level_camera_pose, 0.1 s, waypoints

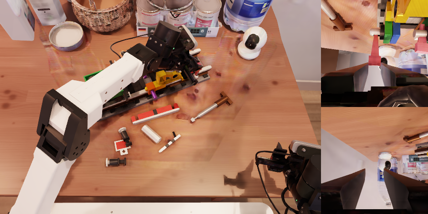R 335 634 203, 16 58 80, -98 0 19, 28. L 133 656 471, 75 59 30, -40 4 91, 19. Camera 784, 3 90 44, 100 -3 0
R584659301516558580402500519028 L533664368575559530460504591019

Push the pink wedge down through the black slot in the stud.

R584659301516558580402500519027 L534665368575559530460504591006
